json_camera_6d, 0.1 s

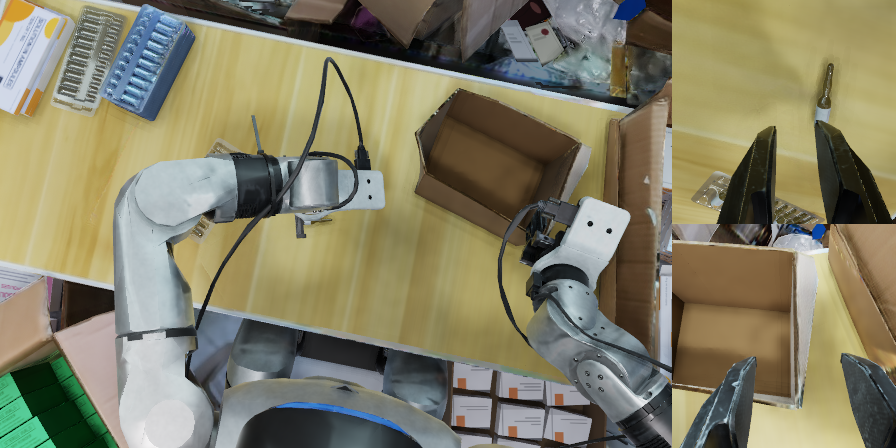R 261 -4 711, 26 -60 76, 93 36 -3, 46. L -36 -29 827, -4 8 100, 8 99 -8, 19. Camera 866, 0 -9 -100
{"right": {"position": [0.261, -0.004, 0.711], "rotation": [0.257, -0.714, -0.651, 0.932, 0.362, -0.029], "gripper": 0.046}, "left": {"position": [-0.036, -0.029, 0.827], "rotation": [0.996, -0.073, 0.048, 0.077, 0.994, -0.077], "gripper": 0.019}}

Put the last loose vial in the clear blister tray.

{"right": {"position": [0.261, -0.004, 0.711], "rotation": [0.257, -0.713, -0.652, 0.931, 0.363, -0.029], "gripper": 0.046}, "left": {"position": [-0.039, -0.015, 0.818], "rotation": [0.987, -0.037, 0.159, 0.051, 0.995, -0.087], "gripper": 0.020}}
